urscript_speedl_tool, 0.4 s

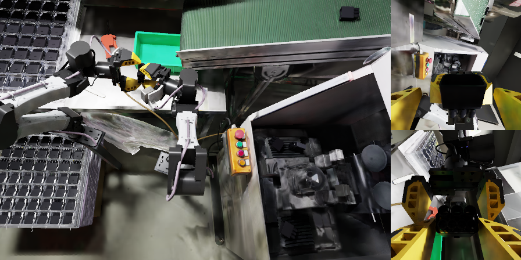R -113 716 442, -91 6 42, 6 -96 26, 50. L -135 725 459, 100 9 3, 8 -96 26, 93. Camera 956, 9 94 33, 100 -10 0

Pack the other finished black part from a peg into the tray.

speedl(in_tool([0.000, 0.000, 0.000, 0.00, 0.00, 0.00]), a=5) # right
rq_move(233) # right
speedl(in_tool([0.000, 0.000, -0.001, 0.00, 0.00, 0.00]), a=5) # left
rq_move(1) # left
